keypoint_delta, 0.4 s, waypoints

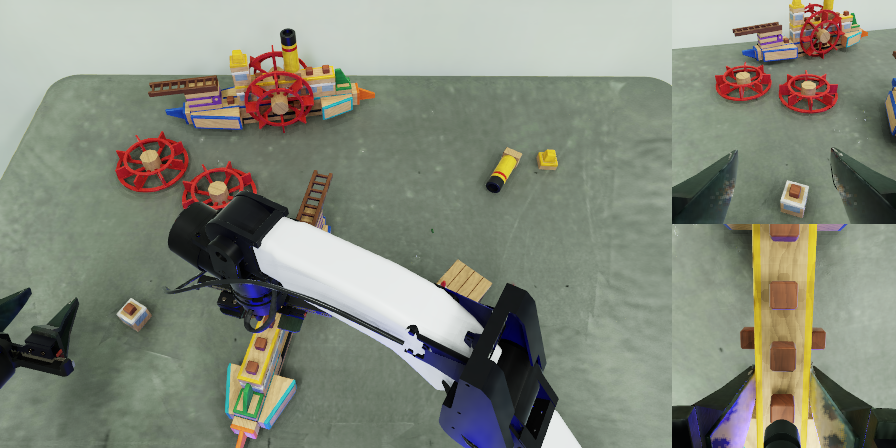R -85 618 279, 2 99 13, 97 1 -25, 31. L -337 527 255, 21 36 91, 98 -1 -22, 59. Camera 715, 0 82 57, 100 0 0

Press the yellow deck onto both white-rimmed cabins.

R500530498546503473485499489 L500500500504500499496500501
